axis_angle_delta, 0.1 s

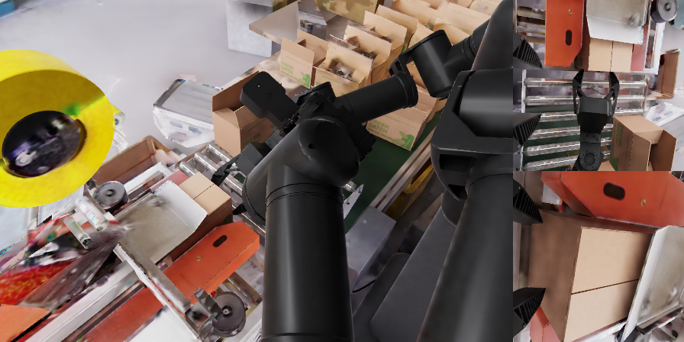R 456 186 48, 30 70 -65, 94 -8 34, 71. L 293 193 271, 46 -20 -87, -9 -98 18, 50. Camera 42 565 779, 42 -52 -74, -78 -63 0

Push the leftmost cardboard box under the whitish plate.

right position: -0.1 0.2 0.1; rotation: 0.49 0.06 0.87 0.4; gripper: 7.0
left position: 0.0 0.0 0.0; rotation: 0.61 0.46 0.65 0.1; gripper: 5.0
